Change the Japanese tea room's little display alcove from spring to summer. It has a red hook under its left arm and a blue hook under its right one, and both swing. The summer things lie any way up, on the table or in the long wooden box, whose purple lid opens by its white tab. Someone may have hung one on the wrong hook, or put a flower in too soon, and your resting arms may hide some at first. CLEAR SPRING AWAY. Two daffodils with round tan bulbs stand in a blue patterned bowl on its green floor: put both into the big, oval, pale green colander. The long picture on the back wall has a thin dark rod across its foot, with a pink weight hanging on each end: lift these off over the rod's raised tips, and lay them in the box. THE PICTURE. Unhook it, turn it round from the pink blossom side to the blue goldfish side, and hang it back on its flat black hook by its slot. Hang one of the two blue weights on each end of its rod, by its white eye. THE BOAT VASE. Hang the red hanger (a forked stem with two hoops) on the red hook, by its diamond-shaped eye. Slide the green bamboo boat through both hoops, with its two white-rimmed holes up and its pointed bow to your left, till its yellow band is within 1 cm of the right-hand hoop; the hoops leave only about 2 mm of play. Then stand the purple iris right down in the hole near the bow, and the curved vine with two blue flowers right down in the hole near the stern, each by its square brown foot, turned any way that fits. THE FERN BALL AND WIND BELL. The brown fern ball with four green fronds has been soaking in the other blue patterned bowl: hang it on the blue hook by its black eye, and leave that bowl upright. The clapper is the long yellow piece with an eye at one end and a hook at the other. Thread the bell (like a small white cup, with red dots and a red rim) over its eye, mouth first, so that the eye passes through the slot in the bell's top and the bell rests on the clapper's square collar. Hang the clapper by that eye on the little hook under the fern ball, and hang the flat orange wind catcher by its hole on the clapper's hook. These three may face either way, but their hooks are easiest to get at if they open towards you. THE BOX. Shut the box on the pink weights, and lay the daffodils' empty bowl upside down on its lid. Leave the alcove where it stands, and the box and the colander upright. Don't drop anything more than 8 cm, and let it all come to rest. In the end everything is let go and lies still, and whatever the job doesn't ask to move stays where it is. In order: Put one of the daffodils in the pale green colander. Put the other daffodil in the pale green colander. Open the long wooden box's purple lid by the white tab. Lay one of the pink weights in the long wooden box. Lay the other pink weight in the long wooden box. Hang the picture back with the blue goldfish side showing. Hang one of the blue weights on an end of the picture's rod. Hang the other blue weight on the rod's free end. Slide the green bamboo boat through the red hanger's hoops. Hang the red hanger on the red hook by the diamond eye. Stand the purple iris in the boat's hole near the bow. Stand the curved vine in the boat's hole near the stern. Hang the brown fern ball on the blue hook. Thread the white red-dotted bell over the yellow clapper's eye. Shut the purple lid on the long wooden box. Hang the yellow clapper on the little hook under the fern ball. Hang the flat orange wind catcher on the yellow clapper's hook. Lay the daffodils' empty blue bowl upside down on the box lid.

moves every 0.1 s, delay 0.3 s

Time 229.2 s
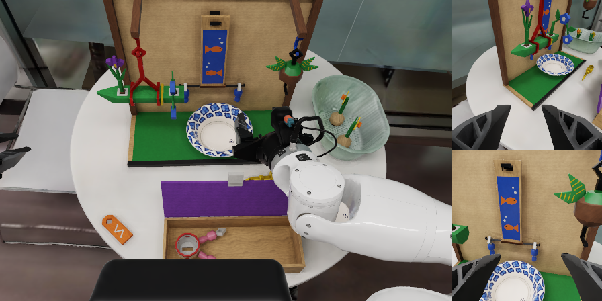C557 R519647367479532593597497523059e608613283 L413645346558547566575499434030e375597227

R471501479485491496500
R472502479485491496500
R483499489492494498500
R485501489493495497500
